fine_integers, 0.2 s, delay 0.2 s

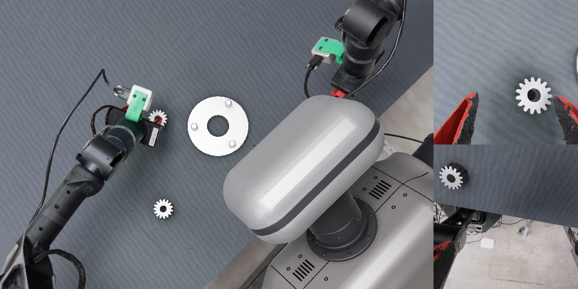R 175 -274 176, -20 2 -98, 18 -98 -6, 96. L 445 61 70, 24 -52 -82, -91 -42 0, 63. Camera 151 125 1207, 12 -12 -99, -69 -72 0
17497,-27416,17575,-30705,-2924,3073,9593,44490,6050,6992,22991,-14676,7191,6285

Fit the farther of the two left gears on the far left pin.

17488,-27416,17570,-30704,-2924,3078,9660,43753,5270,6457,23049,-14593,7193,6396
